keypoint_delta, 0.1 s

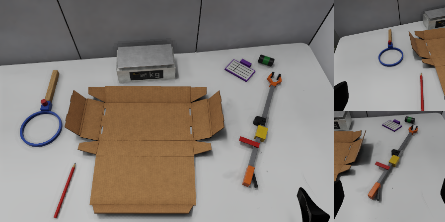R 272 441 126, -8 45 89, 100 2 8, 100. L -314 416 69, -4 43 90, 99 14 -2, 100. Camera 677, 0 84 55, 100 0 0

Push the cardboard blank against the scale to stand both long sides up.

L499497518468512488547520496
